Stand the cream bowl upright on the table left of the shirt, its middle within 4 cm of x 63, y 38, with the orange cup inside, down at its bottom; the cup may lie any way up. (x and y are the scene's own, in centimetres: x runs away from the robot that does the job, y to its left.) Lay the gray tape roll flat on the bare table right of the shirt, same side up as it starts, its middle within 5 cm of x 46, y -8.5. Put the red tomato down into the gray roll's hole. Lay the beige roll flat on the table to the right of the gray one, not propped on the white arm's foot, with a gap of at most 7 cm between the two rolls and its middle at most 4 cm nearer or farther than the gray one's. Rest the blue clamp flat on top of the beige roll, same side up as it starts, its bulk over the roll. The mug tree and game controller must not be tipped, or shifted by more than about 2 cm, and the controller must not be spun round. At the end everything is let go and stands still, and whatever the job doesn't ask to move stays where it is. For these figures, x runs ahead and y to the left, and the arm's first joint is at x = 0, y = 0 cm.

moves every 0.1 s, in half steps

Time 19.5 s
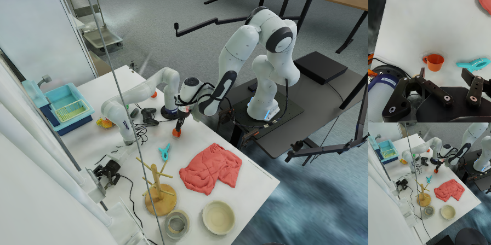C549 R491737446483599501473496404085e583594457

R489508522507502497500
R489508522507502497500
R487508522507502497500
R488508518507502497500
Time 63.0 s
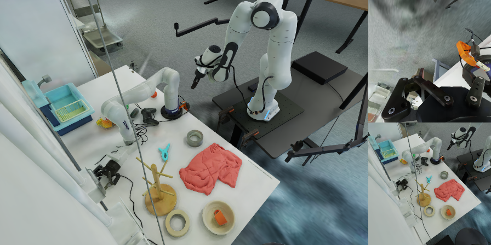C549 R514731541469592523470513405088e589587492

R461516580514504501500
R444522572509494504500
R425524564504482509500
R428524554502482511500
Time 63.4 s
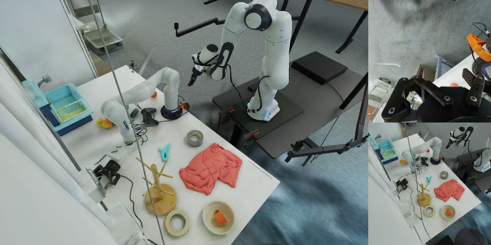C549 R508731549465590525474517405088e584590497

R417528546498478512500
R402534531493474515500
R399536516489476514500
R391540506487478516500
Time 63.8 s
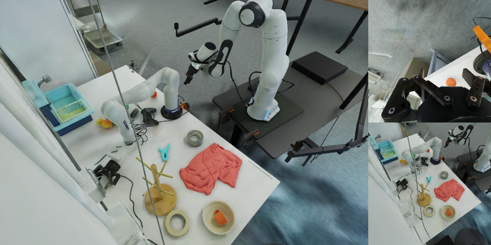C549 R498732554457588519488515402088e583594510

R385542495487478516500
R377542485485476515500
R397538485487484514500
R397538487485484513500
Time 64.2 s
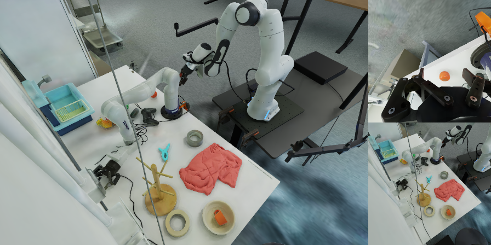C549 R486735552450586509500510401088e583601523

R395538486487482512500
R383538482485478513500
R402534490487482512500
R398536491487482514500
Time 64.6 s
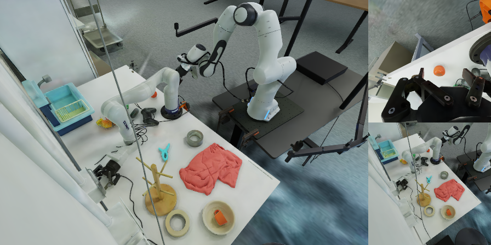C549 R474737549445583500510507401088e584610535

R402536490487482514500
R403534486487482512500
R407530487487484512500
R422526492488490510500
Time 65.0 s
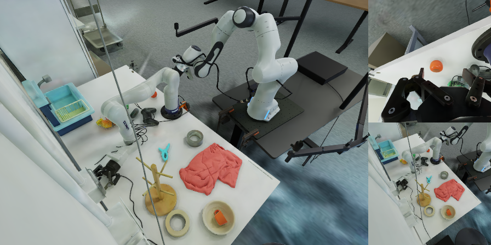C549 R464739547442581492520505402088e585621545

R432524494488492508500
R442524494491494506500
R448522493491494506500
R453520492491496506500
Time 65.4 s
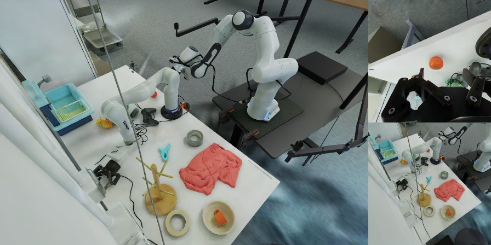C549 R458740546440579488525504403088e586628550

R457520493491496504500
R458518493491496504500
R460518494491496502500
R464516495491498502500
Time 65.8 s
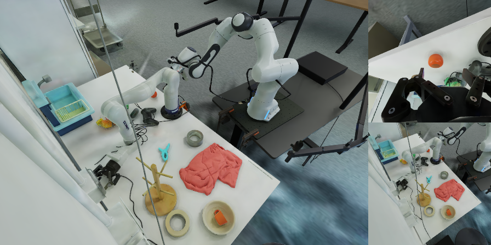C549 R455741546439578485528503404088e587633552

R470516496491500502500
R476516497492502500500
R480516496494502501500
R482514496494502501500
